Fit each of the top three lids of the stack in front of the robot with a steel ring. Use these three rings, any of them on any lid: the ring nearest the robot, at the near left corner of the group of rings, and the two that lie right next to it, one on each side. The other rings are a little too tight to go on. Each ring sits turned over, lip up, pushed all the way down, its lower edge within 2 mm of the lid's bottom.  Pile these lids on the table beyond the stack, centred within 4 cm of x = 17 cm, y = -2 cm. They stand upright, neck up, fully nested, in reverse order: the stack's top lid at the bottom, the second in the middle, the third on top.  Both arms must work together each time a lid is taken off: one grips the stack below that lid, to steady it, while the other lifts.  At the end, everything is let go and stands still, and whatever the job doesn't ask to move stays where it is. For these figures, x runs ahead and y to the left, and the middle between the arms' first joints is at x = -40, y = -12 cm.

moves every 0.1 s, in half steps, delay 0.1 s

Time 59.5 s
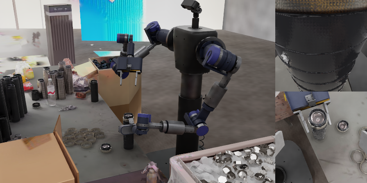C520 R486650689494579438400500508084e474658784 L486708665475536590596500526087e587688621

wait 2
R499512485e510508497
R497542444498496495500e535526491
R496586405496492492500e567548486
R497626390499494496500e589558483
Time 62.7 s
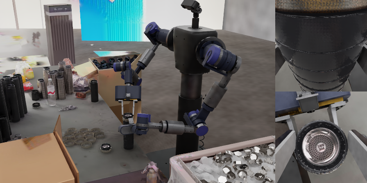C520 R486687660500579438400500500056e498673781 L486708664476536590597500526064e587688621

R500482500
R501480498
R501480498
R500476500
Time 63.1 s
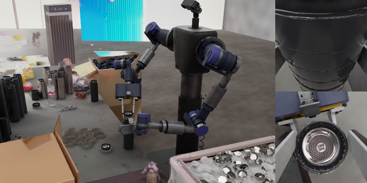C520 R486683660500579438400499500056e497671779 L486708664476536590597500526064e587688621

R500472500e479486493
R501484498e482488498
R500496500
hold
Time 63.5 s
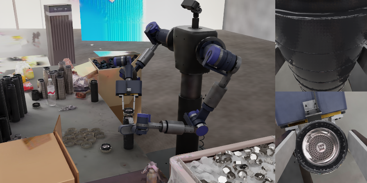C520 R487678659500578438400499500056e494669777 L486708664476536590597500526064e587688621

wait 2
R484502496e492494497
R445504487502496501500e470478494
R403504480504490501500e446460489
R374496478502490501500e433446486
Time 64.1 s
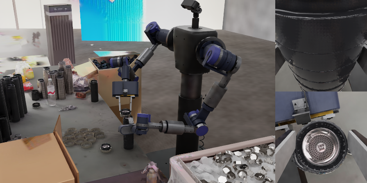C520 R479680658502579439400500497056e490666777 L486708664476536590597500526064e587688621

R366488482500494500500e434442489
R383478488498496499500e444446490
R426482493e463464495
R472492496e485486499
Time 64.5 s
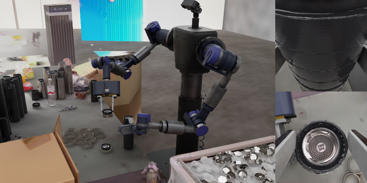C520 R456678655505579439400499492056e479656775 L486708664476536590597500526064e587688621

R494496500
hold
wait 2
R501520496496498499500e506510506
R503570486492496497500e519532519
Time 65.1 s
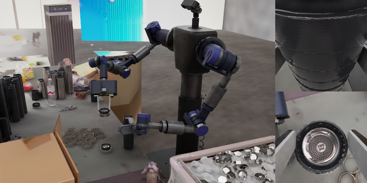C520 R452677654505579438400500492056e477655775 L486708664476536590597500526064e587688621

R504630484489496496500e533552531
R503666492487498495500e546564542
R502678507488502498500e550562545
R502658518492506499500e545552542
